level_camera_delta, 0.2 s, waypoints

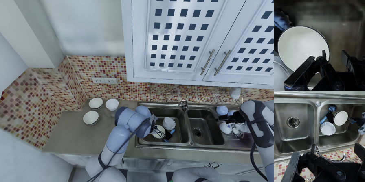R 590 778 415, -32 91 25, -95 -32 -3, 88. L 146 1238 549, 13 99 -1, -99 13 6, 40. Camera 1345, 0 74 67, 100 0 0

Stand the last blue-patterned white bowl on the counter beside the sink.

R501500500501500500500 L513543511501499498499
